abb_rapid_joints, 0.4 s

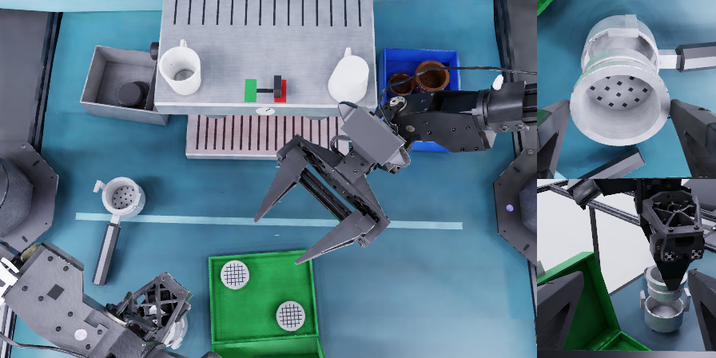R joints -11 6 36 -67 -65 45, -84 -11 240, -70 71 -2, 71 70 -2, 63. L joints -33 5 19 0 66 4, -195 162 112, 0 0 -100, -79 61 0, 60. Camera -173 -2 801, 27 1 -96, 2 -100 -1
T_ROB_R: MoveAbsJ [-11.3,5.7,36.0,-66.7,-65.4,44.8], vmax, fine, tool0;
T_ROB_R: g_MoveTo 62.7;
T_ROB_L: MoveAbsJ [-33.5,5.4,18.6,0.3,66.1,3.6], vmax, fine, tool0;
T_ROB_L: g_MoveTo 59.6;

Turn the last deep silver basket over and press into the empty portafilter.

T_ROB_R: MoveAbsJ [-7.4,-8.5,44.1,-69.1,-43.3,59.3], vmax, fine, tool0;
T_ROB_R: g_MoveTo 62.5;
T_ROB_L: MoveAbsJ [-33.6,6.8,21.4,0.3,62.5,3.5], vmax, fine, tool0;
T_ROB_L: g_MoveTo 49.3;
